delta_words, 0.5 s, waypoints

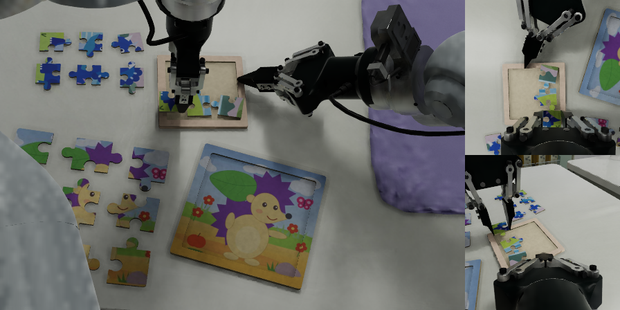R 105 838 628, -75 57 34, 41 0 91, 0. L 29 820 583, 0 100 0, 5 0 -100, 28. Camera 851, 9 85 52, 99 -11 0

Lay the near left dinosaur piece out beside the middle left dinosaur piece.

R right 1 down 2 tipaway 0 L left 89 up 7 near 4 ccw 1 tipleft 1 close 7
